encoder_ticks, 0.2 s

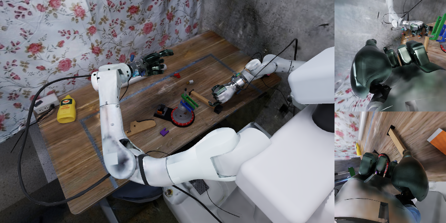R joints -70 -69 -6 -120 -116 38 -35, 405 -189 66, 46 8 -89, 18 -98 0, 37, tips 40 -133 244, 42 -181 245, 37 -138 147, 59 -137 142, 72 -143 123. L joints 10 53 29 -98 -71 59 -41, 506 47 446, -47 -86 22, 45 -45 -77, 34, tips -34 149 231, -32 194 230, -9 153 138, 12 156 132, 27 165 118. Camera -57 482 1002, 47 -35 -81, -59 -80 0
1254,1268,1979,688,730,2481,1654,37,40,-133,244,42,-181,245,37,-138,147,59,-137,142,72,-143,123,2157,2653,2382,935,1238,2720,1577,34,-34,149,231,-32,194,230,-9,153,138,12,156,132,27,165,118

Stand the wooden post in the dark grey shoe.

1255,1269,1976,691,729,2479,1652,40,40,-133,244,42,-181,245,37,-138,147,59,-137,142,72,-143,123,2157,2653,2382,935,1238,2720,1577,36,-34,150,231,-32,193,230,-9,153,138,12,156,132,27,165,118
